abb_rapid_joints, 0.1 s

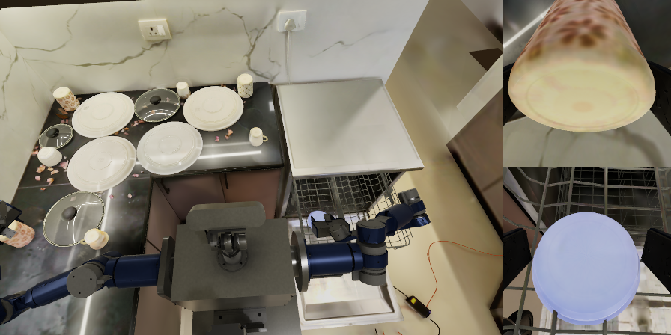R joints -52 40 -22 -104 -25 58 115, 325 -410 -283, 67 4 -74, 6 -100 0, 86. L joints -30 -20 2 -103 -66 102 133, 217 838 74, 20 37 -91, -88 47 0, 81. Camera -167 -45 1032, 53 -2 -85, -6 -100 -1
T_ROB_R: MoveAbsJ [-52.4,39.9,-21.7,-104.3,-25.0,57.8,115.4], vmax, fine, tool0;
T_ROB_R: g_MoveTo 86.0;
T_ROB_L: MoveAbsJ [-29.7,-19.5,2.0,-103.0,-65.7,101.6,132.6], vmax, fine, tool0;
T_ROB_L: g_MoveTo 81.4;

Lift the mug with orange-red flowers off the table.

T_ROB_L: MoveAbsJ [-29.7,-19.5,2.0,-102.9,-65.7,101.6,132.6], vmax, fine, tool0;
T_ROB_L: g_MoveTo 40.7;
